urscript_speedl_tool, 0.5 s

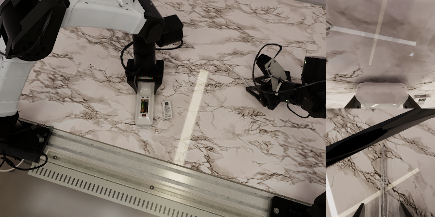R 289 677 372, -54 64 54, 71 1 70, 43. L -35 686 356, 0 94 -35, 100 -2 -4, 51. Camera 701, 2 92 40, 100 -2 0

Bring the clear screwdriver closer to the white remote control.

speedl(in_tool([-0.005, 0.000, 0.004, -0.01, 0.00, 0.01]), a=5) # right
rq_move(137) # right
speedl(in_tool([0.000, 0.000, 0.000, 0.00, 0.00, 0.00]), a=5) # left
rq_move(174) # left
